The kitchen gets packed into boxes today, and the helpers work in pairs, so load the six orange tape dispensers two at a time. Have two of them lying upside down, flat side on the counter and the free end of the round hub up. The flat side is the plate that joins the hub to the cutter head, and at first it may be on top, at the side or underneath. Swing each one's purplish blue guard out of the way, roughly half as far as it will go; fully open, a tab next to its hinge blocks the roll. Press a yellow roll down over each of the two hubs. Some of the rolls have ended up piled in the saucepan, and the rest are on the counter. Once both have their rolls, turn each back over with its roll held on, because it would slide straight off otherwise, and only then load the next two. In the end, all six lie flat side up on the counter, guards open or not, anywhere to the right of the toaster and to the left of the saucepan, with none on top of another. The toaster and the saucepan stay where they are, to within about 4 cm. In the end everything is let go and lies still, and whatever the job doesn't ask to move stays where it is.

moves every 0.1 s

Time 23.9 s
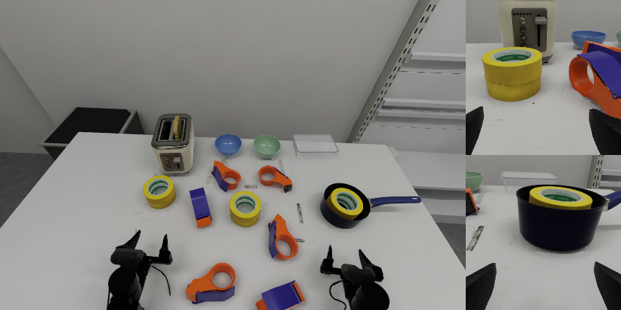C546 R599686327516517597599492485088 L440679330504512599600500496088

L507501499496505504491
L514501497492511509491
L519498496490515512486
L520490496492516513490
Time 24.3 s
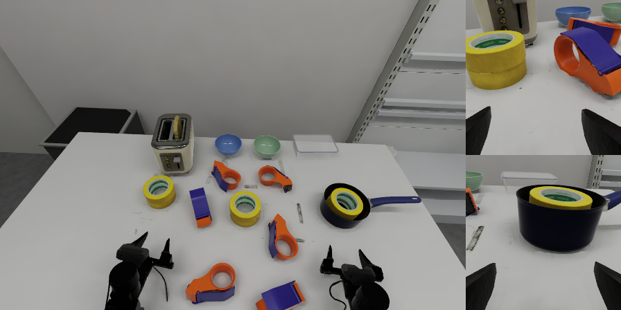C546 R599686327516517597599492485088 L444683329514526596598508483073

L520491496493516513486
L520491496492516512490
L520491496492516512486
L519491496493516512491
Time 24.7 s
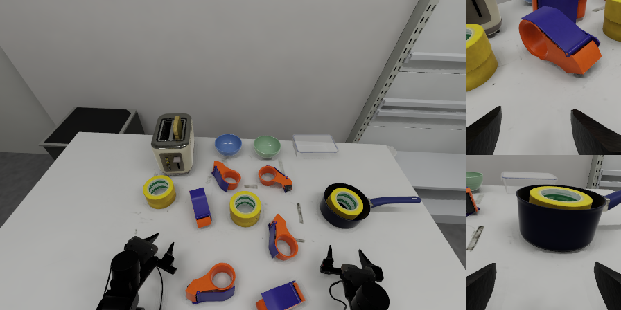C546 R599686327516517597599492485088 L450683327526540588592517465058

L519492496493516512488
L519491496493516512492
L519490496493517511490
L519491496493518510494
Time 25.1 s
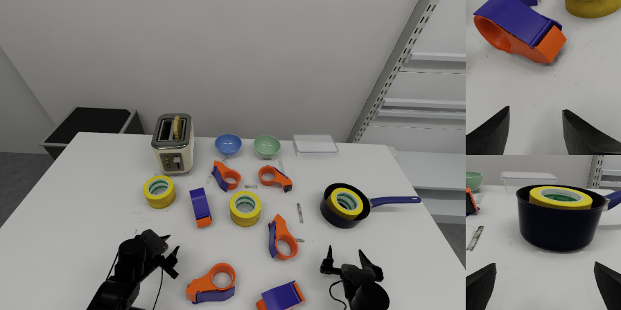C546 R599686327516517597599492485088 L458683325537557574578524442043

L520491496494518509493
L520491495494519509500
L519491495494519508500
L520491495494520507500
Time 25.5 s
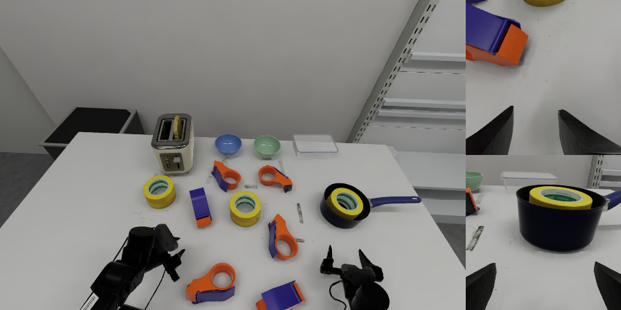C546 R599686327516517597599492485088 L464683322544568559562525425038

L520491494494520506500
L520491494495520506500
L520491494495520505500
L520491494494521505500
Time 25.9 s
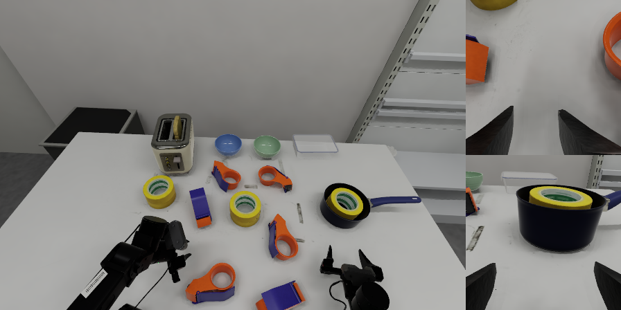C546 R599686327516517597599492485088 L470683320549577540540521411038

L520491494494521504500
L521492493494521503500
L521492493494521502500
L521492493493521502500
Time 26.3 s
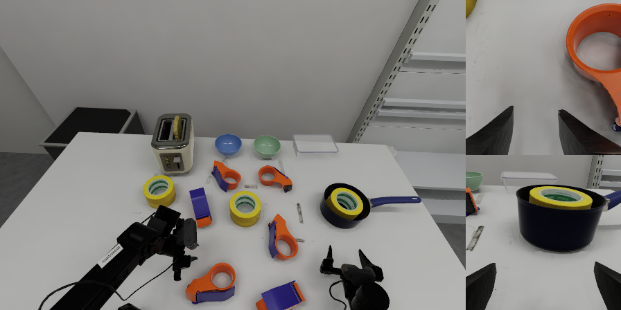C546 R599686327516517597599492485088 L478683316551585515511511401038

L521492492493521501500
L521492492493521500500
L522493492492521499500
L522493491492521498500
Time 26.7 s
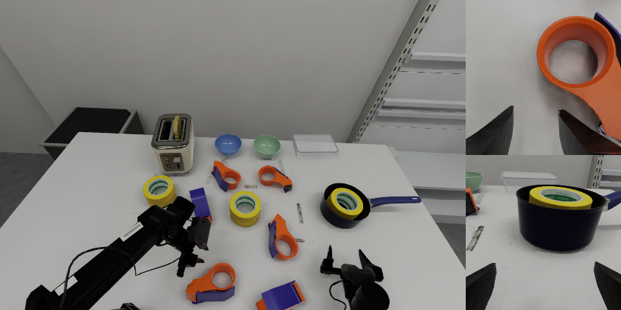C546 R599686327516517597599492485088 L485683313550586493486500401038

L522493491491521498500
L522493490491521497500
L522494490491520496500
L522494489490520496500
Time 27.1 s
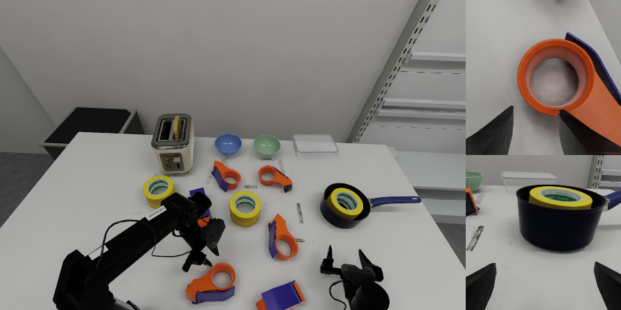C546 R599686327516517597599492485088 L491683311547584473464491407038

L523494489490520496500
L523495489489520495500
L523496488488519494500
L523497487488518494500
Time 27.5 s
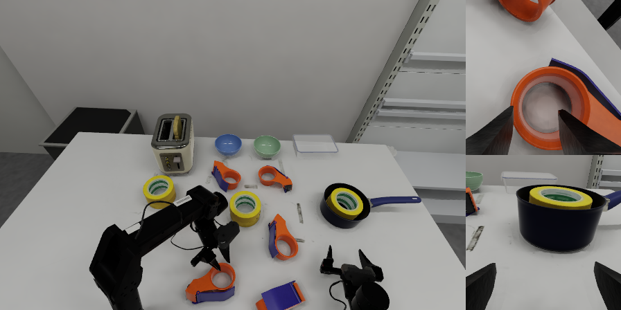C546 R599686327516517597599492485088 L500684307539577449440480423038

L524497487487518494500
L524497487487518493500
L523498486487516492500
L521497488489514491500
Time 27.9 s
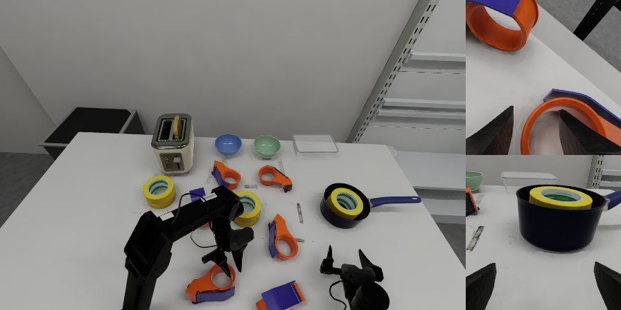C546 R599686327516517597599492485088 L508686302530566431423474442038

L516496492492510493500
L513496493494508491500
L512496494496507489500
L512496495497507489500
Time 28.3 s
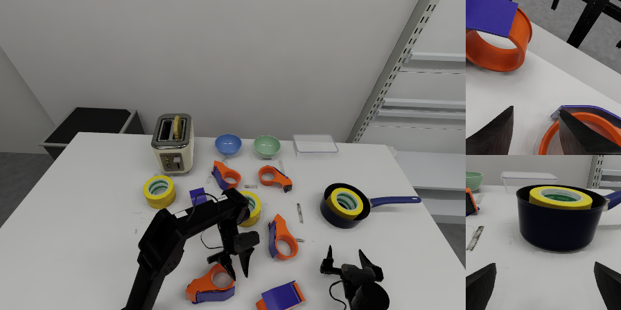C546 R599686327516517597599492485088 L512687299529559425414480452038

L510496497497505491500
L508496497497504492500
L509496496498504491500
L510496496498505490500
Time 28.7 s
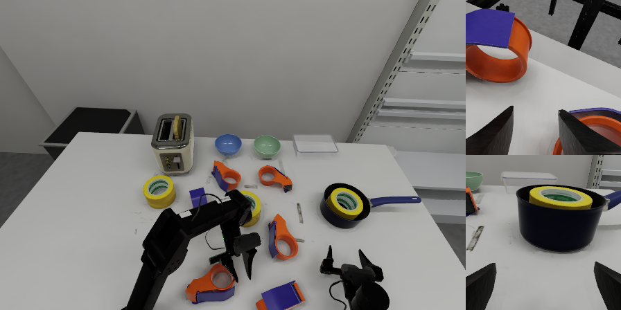C546 R599686327516517597599492485088 L515687298530556422410489458038

L510497497498505490500
L507497498498503493500
L505495499498501497500
L503495500
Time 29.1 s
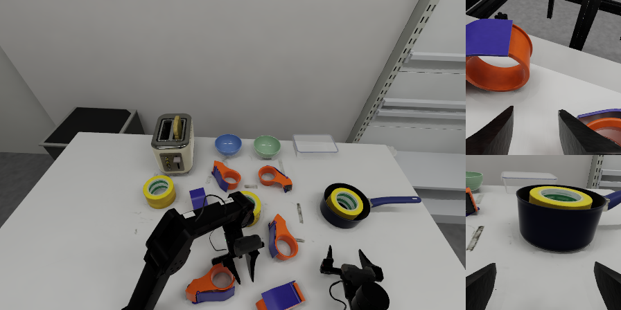C546 R599686327516517597599492485088 L516687297530554421408496462038

L503495500
L503495500
L502495500
L502495500
L502495500
L502496500
L503496500
L502497500
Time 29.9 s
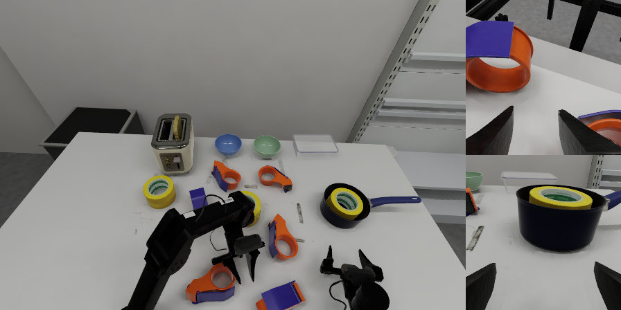C546 R599686327516517597599492485088 L516687297530553421408495462038

L502497500
L502497500
L502497500
L502497500
L501498500
hold
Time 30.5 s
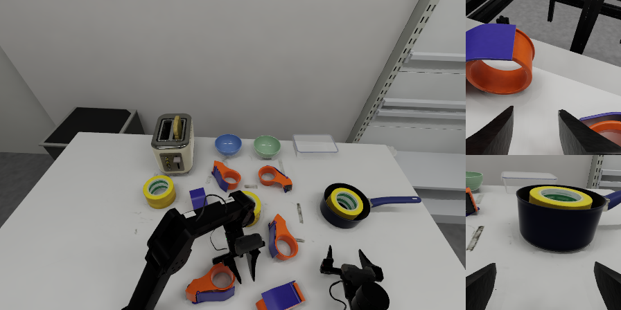C546 R599686327516517597599492485088 L517686297530552420408495461038

hold
hold
L505508491500500507500
L509516482499500515500
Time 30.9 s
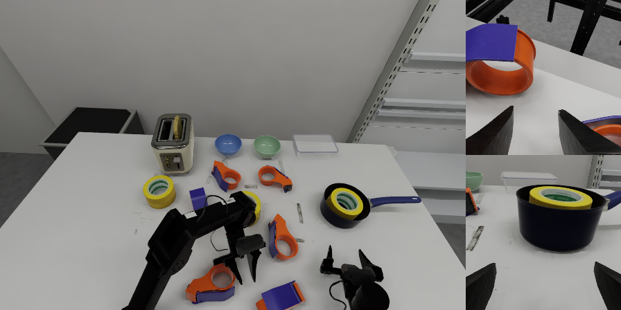C546 R599686327516517597599492485088 L518687296528553420408491461038

L511521478499500519500
L509520480499500518500
L506515487500499513500
L505508489501499507500
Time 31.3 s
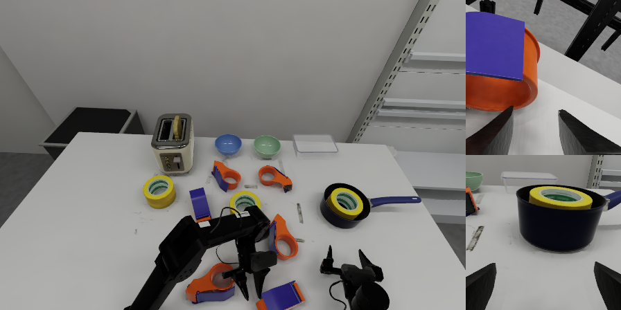C546 R599686327516517597599492485088 L522693288517555418411473463038

L505504490501499503500
L504503490
L504501491
L504500493
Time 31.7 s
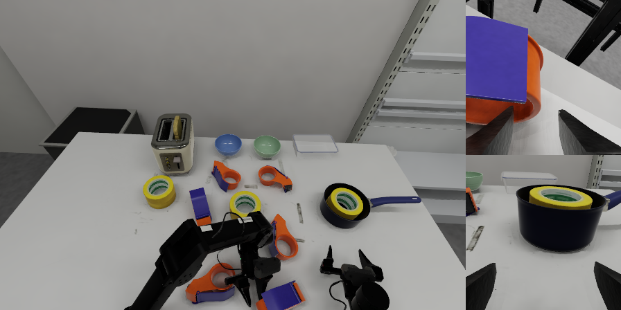C546 R599686327516517597599492485088 L523694284516556419412471463038

L504499494
L504499494
L503500493
L503500494
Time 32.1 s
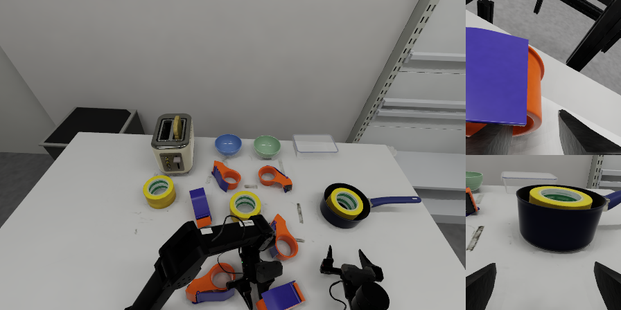C546 R599686327516517597599492485088 L524694281516556419412471462038

L502500497501500500462
L501499500501500500462
L500499501501499500477
L499501501501499501489
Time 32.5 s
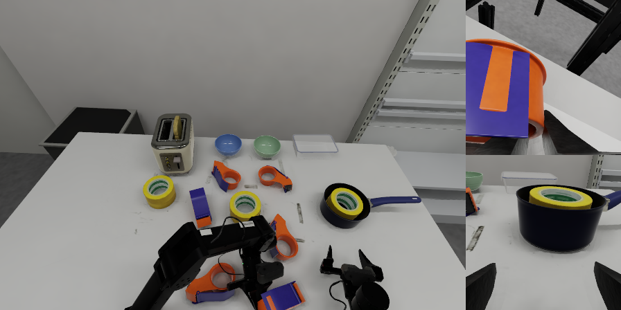C546 R599686327516517597599492485088 L525693281517556419411473462011

L499503501501500502489
L498504501501500502490
L497504501
L497505501
L497505501
L497505501
L497505501
L497505500
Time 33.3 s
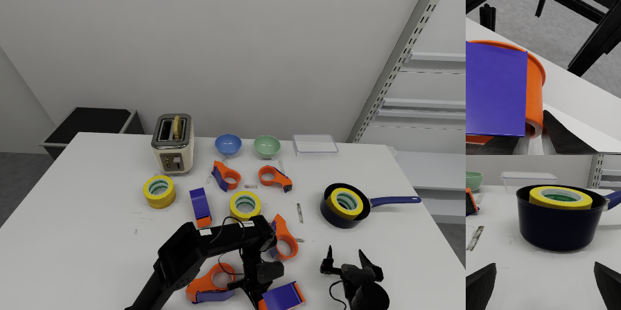C546 R599686327516517597599492485088 L526693281518555419411474462010

L497504500
L497504501501500503491
L497504501501500503491
L497504500501500503491
L497504501501500503491
L497504501501500503491
L497504501501500503491
R489483506499493496486 L495486501502500504491
R479467513497487492486 L493468502503500504491
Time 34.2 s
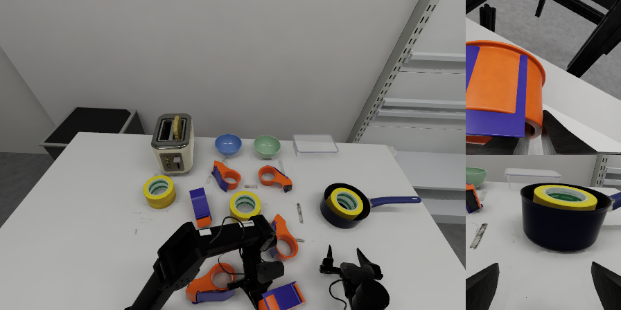C546 R597684329512520597599489490079 L525690281517556419412473462009

R472452517499482490478 L478459508508498507491
R472452517499482489484 L464460513513496509493
R474461514498483490478 L463467515515495505494
R477468512497485491485 L467474513514496501494
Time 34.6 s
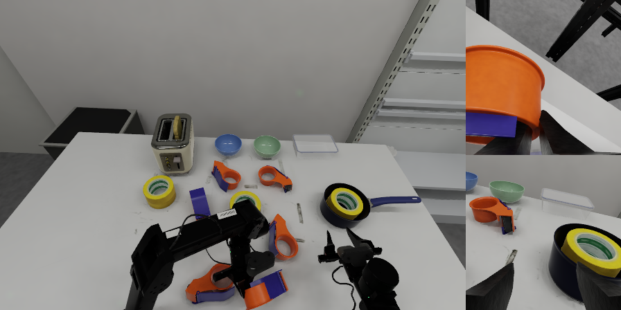C546 R587666335493521597597477512052 L513678286513571431416471453007

R480475511497487492492 L472480510512497499494
R478476513498487492490 L472482511513496499494
R476476514498486492491 L472483511514496500494
R478477514498487493494 L475485511513496500494
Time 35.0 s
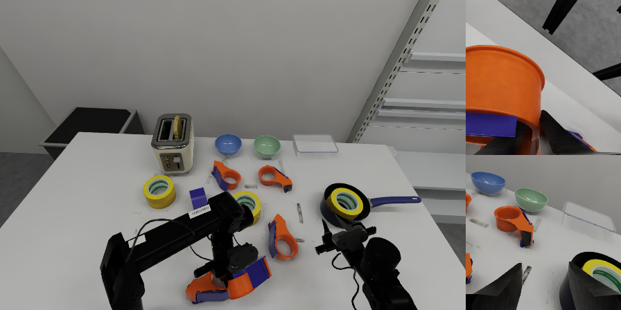C546 R579656340479525595591469528040 L501673291514583446420477445007

R478479515499487493495 L475489510512496501494
R476481518499486493495 L474492511512496502494
R476482517500487493500 L476492510512496502494
R475483518500487493500 L476493510512496503494
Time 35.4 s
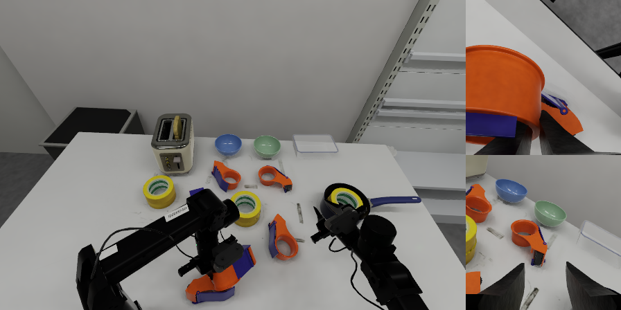C546 R570649347467528590582462543036 L491671295511591460424482437007

R474484520500486493500 L475495510512496504494
R475485520500487494500 L476496510512496504494
R473486520500486494500 L477496510512496505494
R472486521501486494500 L476497511512496506494
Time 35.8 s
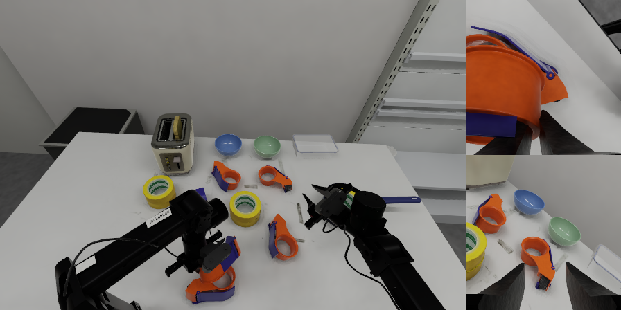C546 R561642356455531583571455555036 L481670299504597475430485431007

R473488519501486494500 L477497511511496505494
R472491519501486494500 L476497511511496506494
R470493521501485494500 L475497511511496507494
R472495519501486495500 L476497511511497506494
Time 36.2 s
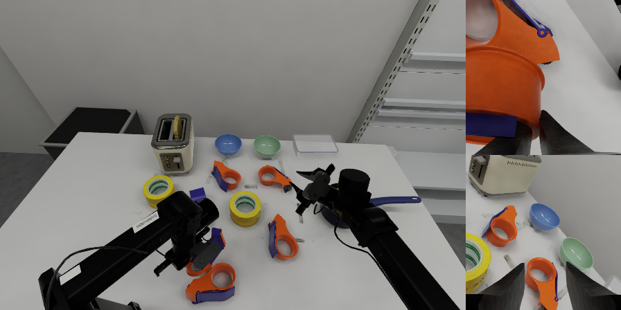C546 R551639363444533576558450564036 L472670303494599486435486426007

R470499518501486496500 L476497511511497507494
R468501519501486496500 L475497511511496508494
R468503519501486496500 L475498512510496508494
R468505518502486496500 L473499512508497509494
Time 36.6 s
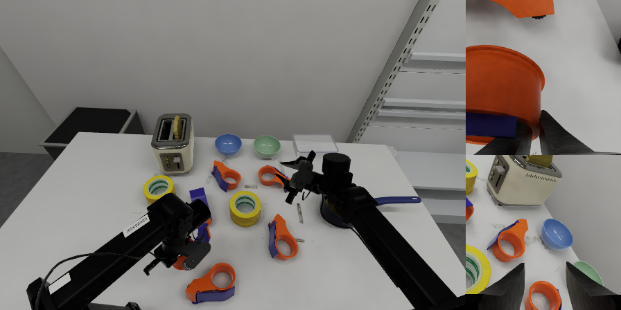C546 R538638372433535565542446573036 L460670307480598498441487420007

R467506518502485496500 L472500513507497510494
R467507518502485496500 L471500513506498510494
R467510517502486496500 L470502514508498509494
R466512516502485497500 L470504514510499509494
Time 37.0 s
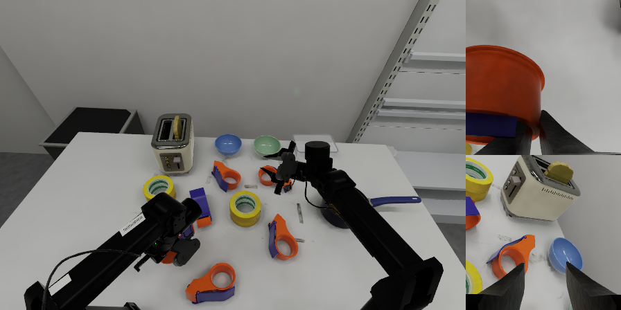C546 R526640379424536554527441576036 L448672311466594503448484416007

R466513515502485497500 L471505515511499508494
R467516512502485497500 L471506516512499507494
R466519510502485497500 L471507516514499507494
R466522509502485498500 L472507517514499507494
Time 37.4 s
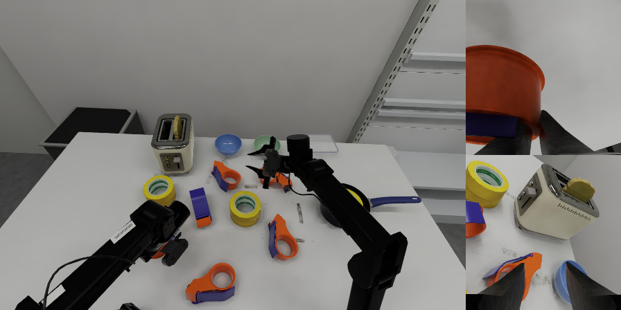C546 R513645385417537542511437577036 L436676315455588513453488413007

R467525507502486499500 L475510516514500506494
R468527505502486499500 L477513516513500506494
R468527504503486499500 L479515516512500505494
R480518502502491500500 L487507513509501503494
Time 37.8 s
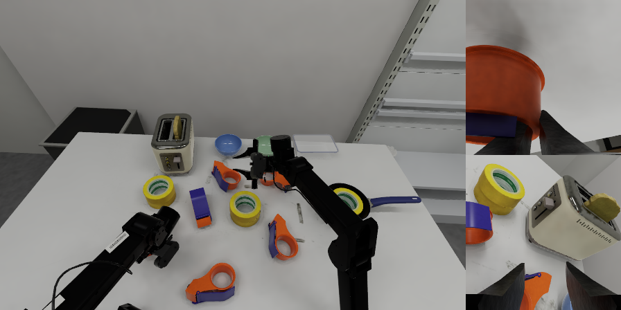C546 R502653387412537530498434575036 L427682318447583520455494411007

R480520501501491500500 L496509510507501501494
R475521503502489500500 L500516507505501500494
R469529502502486499500 L499521506504501500494
R479525499500490499500 L500511507505501499494
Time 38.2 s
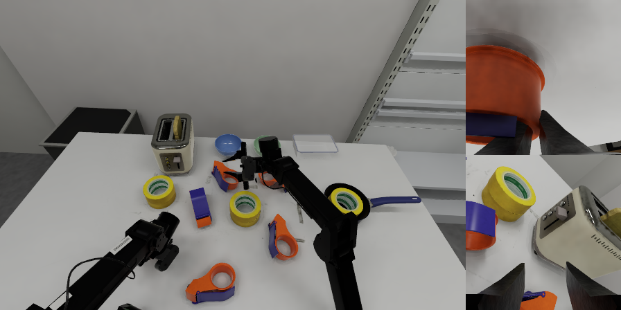C546 R492660388409536520488431571036 L426690319447582522455495411007

R484520499499492499500 L501504507505501499494
R484516502500492500500 L501502507504501500494
R483521500500492500500 L501502506504501500494
R485523498498493499500 L501501505503501500494
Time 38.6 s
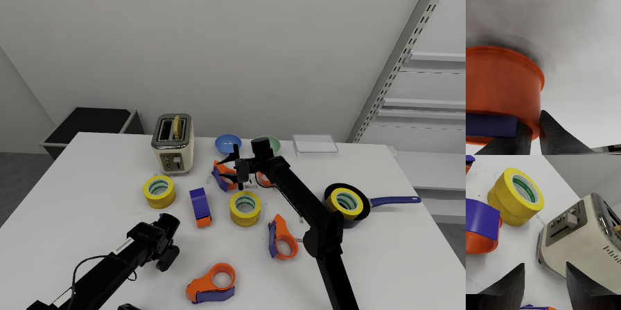C546 R486664389407535513483428568036 L426692320446581524455496411007

R488517499499494499500 L501501504
R491514499498495499500 L501501504
R493515498498495499500 L502501503
R494517498497496499500 L501501503
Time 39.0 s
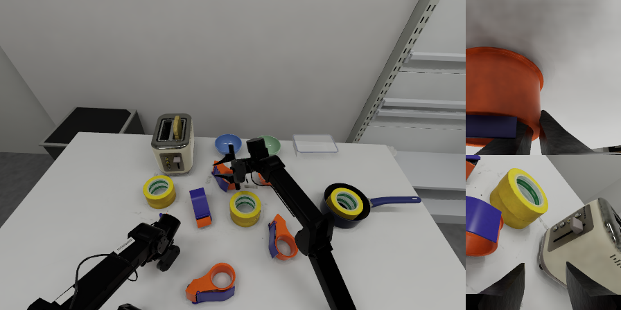C546 R483666390407535510480427565036 L426693320446581524455497411007

R495514498497497499500 L501500503
R497511498497498499500 L501502502
R499509497497498499500 L501505502
R499509498497499500500 L501506501
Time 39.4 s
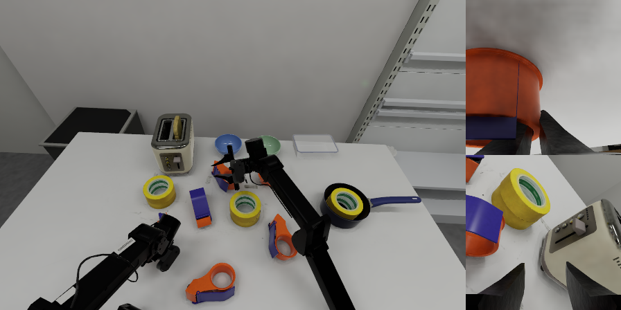C546 R482667390407535508478427565036 L426693321445580525455497411007

R499510498497499500500 L502505501501501498520
R499508499 L503505501500501497520
R499504498 L504502501501501497514
R500504498 L503500502
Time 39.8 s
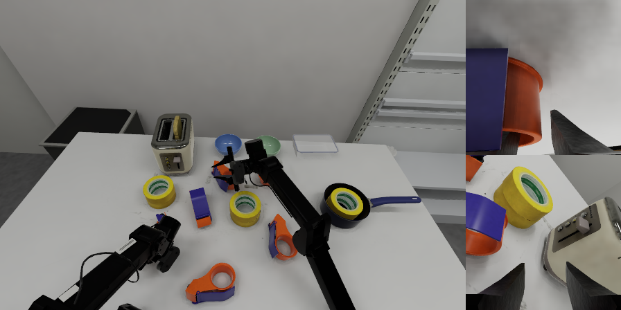C546 R482668390407536508478427565036 L425695320445580525455497411025

R499505498 L503499503
R499506498 L503499503
R499506498497499500500 L503499503
R499505498497499500500 L503499503
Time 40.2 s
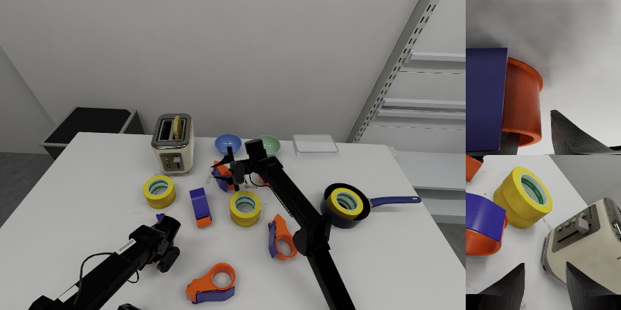C546 R482668390407535508478427565036 L426695320445580525455497411025

R500505498497499500500 L503499503
R499507498497499500500 L502499502
R499508498497499499500
R499507498497499500500
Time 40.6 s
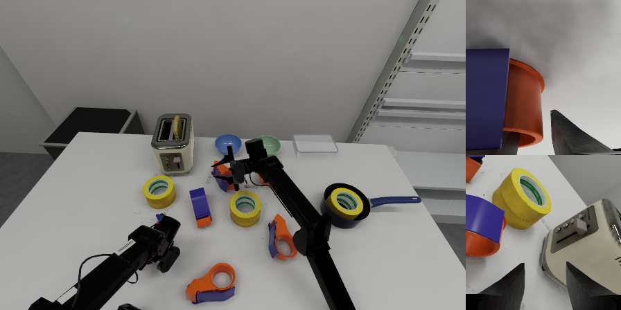C546 R482667389407535508478427565036 L426695320447581526455498411025

R500508499497499500500
R499509499497499499500
R500506499
R500509498497499499500
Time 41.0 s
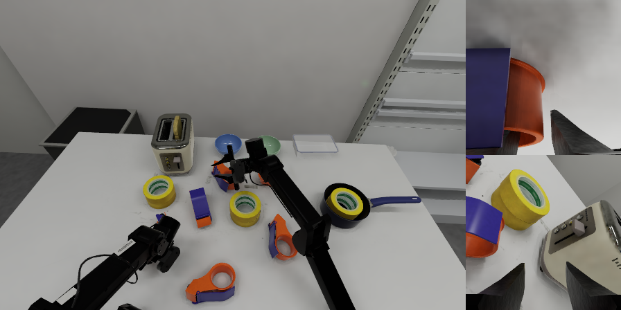C546 R482666390407535508478427564036 L426695321447581526455499411025

R499512498497499499500
R499510499497499500500
R500506499
R500504499
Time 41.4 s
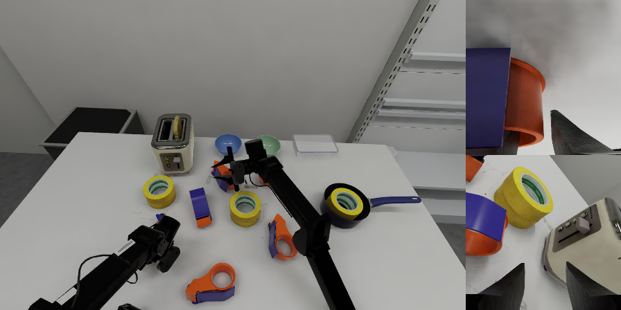C546 R482668389407536508478427565036 L426695321447581526455499411025

R500504499
R500505499
R500507499497499500500
R500507499497499500500
R500507498497499499500
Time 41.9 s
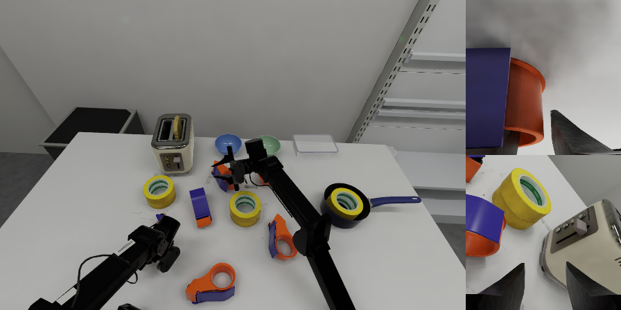C546 R482667390407535508478427565036 L426695321447581526455499411025

R500508499497499499500
R500510499497499499500
R499512499496499499500
R500511499496499499500
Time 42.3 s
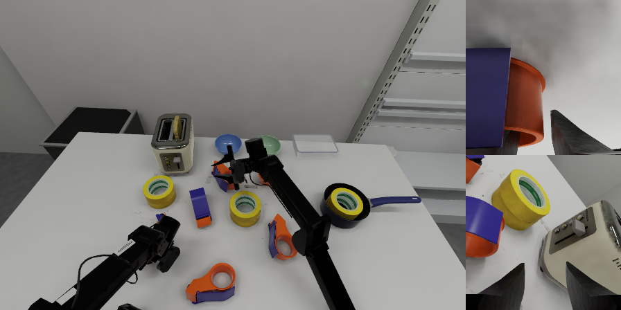C546 R482666389407535508478427564036 L426695321447581526455499411025

R500511499496499499500
R500510499497499500500
R500510499497499500500
R500508499
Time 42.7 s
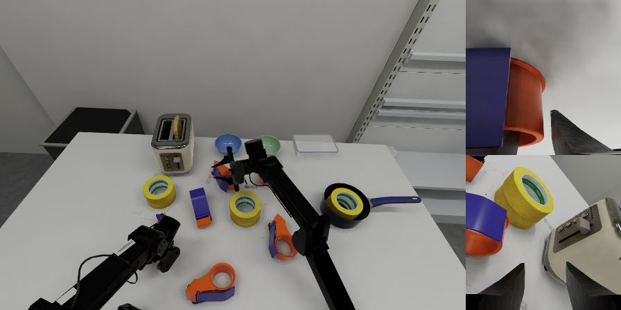C546 R482668389407536508478428565036 L426695321447581526455499411025

R500504499
R500505499
R500505499
R500505499
R500506499
